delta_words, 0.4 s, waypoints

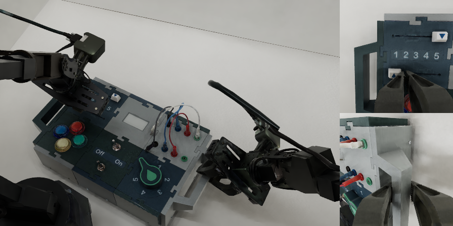R 77 724 346, -57 75 32, 66 66 -37, 21. L -190 687 493, 4 95 30, 88 11 -47, 0. Camera 795, 0 83 56, 100 0 0

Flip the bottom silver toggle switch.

R left 1 down 5 near 2 ccw 1 tipright 1 close 21 L right 52 up 9 near 70 tipnear 2 cw 1 tipright 3
